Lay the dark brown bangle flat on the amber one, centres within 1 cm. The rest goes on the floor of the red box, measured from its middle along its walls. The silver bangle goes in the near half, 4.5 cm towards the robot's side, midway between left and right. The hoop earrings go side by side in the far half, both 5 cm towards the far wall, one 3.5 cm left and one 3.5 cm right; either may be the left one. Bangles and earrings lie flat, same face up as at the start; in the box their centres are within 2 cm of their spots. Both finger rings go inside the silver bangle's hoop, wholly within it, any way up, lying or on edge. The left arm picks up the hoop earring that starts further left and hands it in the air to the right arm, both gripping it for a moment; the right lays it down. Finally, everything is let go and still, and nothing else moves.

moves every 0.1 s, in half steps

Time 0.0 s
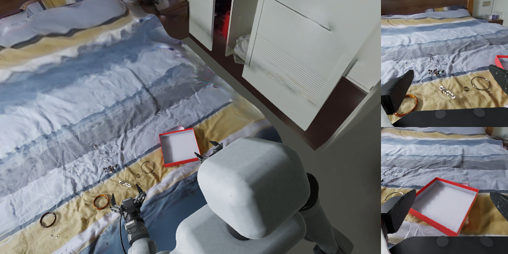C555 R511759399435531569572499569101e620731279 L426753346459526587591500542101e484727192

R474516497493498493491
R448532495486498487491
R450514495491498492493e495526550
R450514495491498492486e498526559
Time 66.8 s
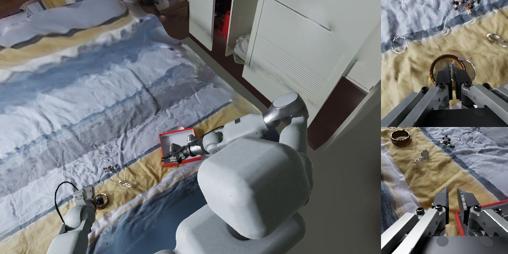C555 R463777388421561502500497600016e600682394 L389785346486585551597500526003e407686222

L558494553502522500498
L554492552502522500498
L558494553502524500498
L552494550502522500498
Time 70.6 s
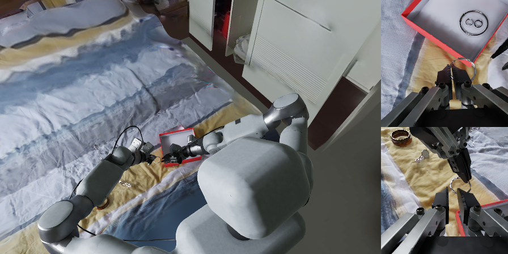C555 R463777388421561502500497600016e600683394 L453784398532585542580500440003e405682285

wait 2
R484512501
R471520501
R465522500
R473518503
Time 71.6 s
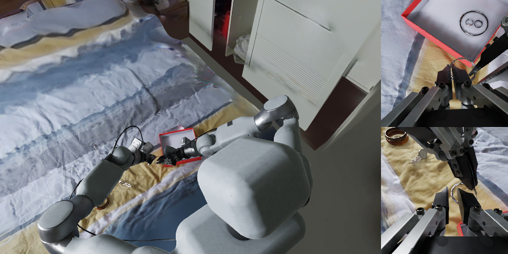C555 R456782388421562501500497600016e592687395 L453784398532585543580500440003e406682286

R498512500
R498514500
R498514500
R498512498
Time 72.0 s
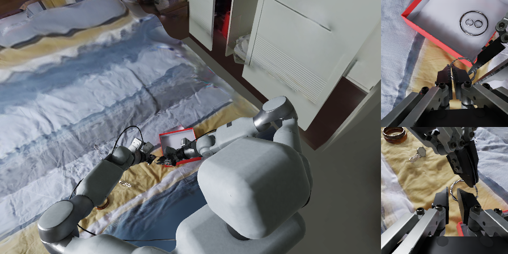C555 R455785388421561502500497600016e591688395 L453784398532585543580500440003e406682286

R498508498500500500484
R498504498500500500484
R498502498500500500491
R498502498
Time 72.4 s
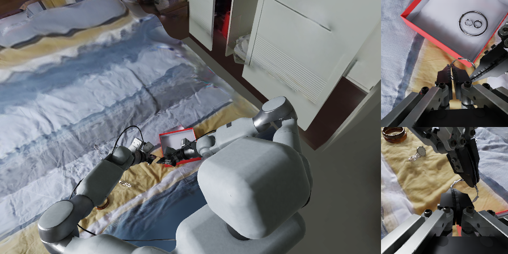C555 R455785388421561502500497600004e591689395 L453784398532585542580500440003e406682286

R498502498
R498502498
R501502496
R500502498
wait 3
L500500500500498500515
L500500500500498500515
L498500500500500500512
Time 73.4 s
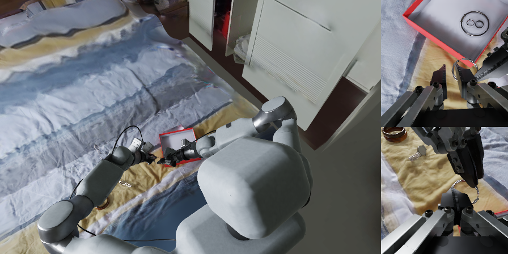C555 R455786387421562502500498600003e591689395 L452784398532585543580500440015e405682285

hold
R497496504
R498496502
R498496502
R498498502 L502494498
L502488498
R500502502 L499476496
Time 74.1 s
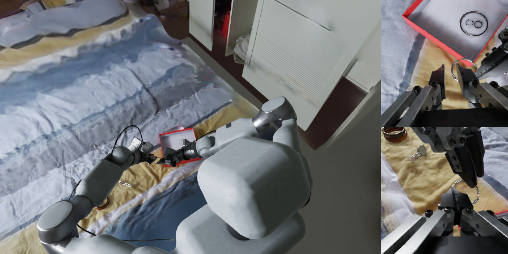C555 R455786388421562502500497600003e591689395 L452783398532585543580500440017e405682285

R500506502 L497466493
R510508514500506498498 L473480483500492500500e488472478
R520508526499512496498 L450498473500484500500e484478465
R521506522499510496498 L453510469498486502500
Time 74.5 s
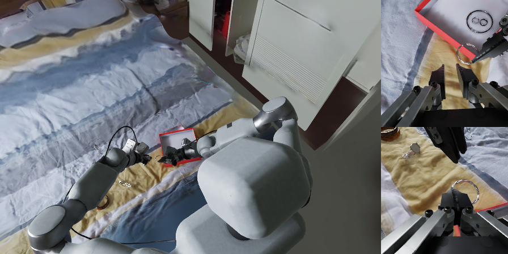C555 R457787391422563506505497600003e592689395 L445780395528585545584500446017e403678280

R522504526499512496498 L459510470498486500500
R527504533499516494498 L453510467500482500500
R530504538499516494498 L443512464498480500500
R530504536499514494498 L447512464498482500500e490486466
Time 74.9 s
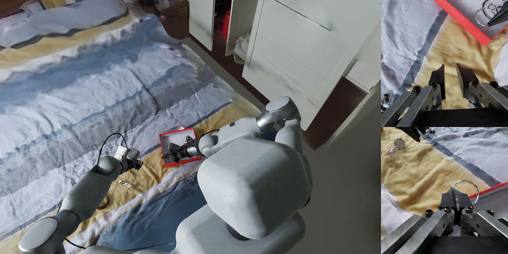C555 R462788397426566513515498599003e595688395 L434782389522585548591500458017e401678272

R531504542499516494498 L445508468498482500500e491484468
R528502539499516494498e524506492 L443512464498482502500
R528502537499516494498e524508490 L443512466498480500500
R530504538497518495498 L446514462498480500500
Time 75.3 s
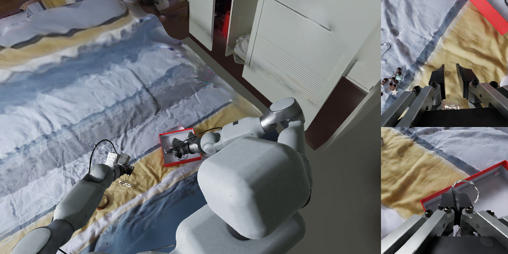C555 R467788406431569521526497596003e598688393 L422784382515586550596501471017e399676265

R530506536497518495498 L445510466498482500500
R530506538497516493498 L447510466498482500500
R532506538497516493498 L441510467498480500500e497490473
R529502542499516494498 L443510468498480500500e498488475
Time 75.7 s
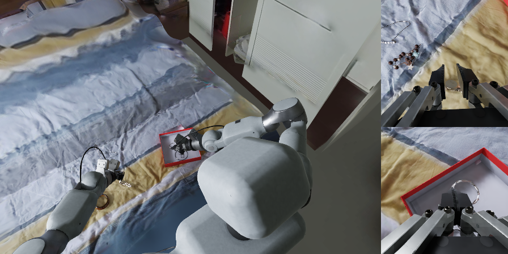C555 R473789413437573527537498593003e601688393 L410786376508586550599500484017e399676258

R529504542499518494498 L439510467498480500500
R529504542497518495498 L435512464500480500500
R532504540497516495498 L437514465500480500500
R533506542497516493498e516508493 L441512465498480500500
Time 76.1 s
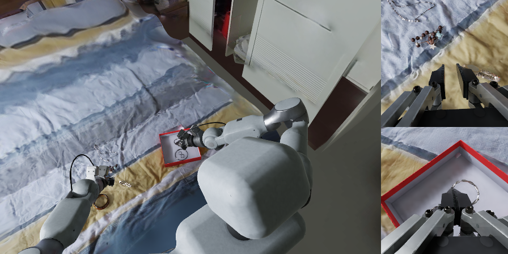C555 R479790421443576532548498588003e602688392 L398788369501586551600500498017e399675253

R533504544497518493498e514510492 L438510469498480500500
R531504542497518495498 L438510469498480500500
R530506538497516495498 L437512467498480500500
R530506538497516495498 L435510466498480500500
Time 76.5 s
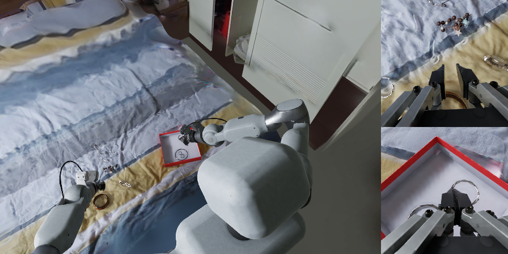C555 R484791428450579537558498582003e603689392 L386790363494587549599499512017e399676249

R530506538497516495498 L437510467500480502500
R520504524498508498498 L437510467500480502505
R508502510 L439512465498480500505
R504500503 L438510469498480500500
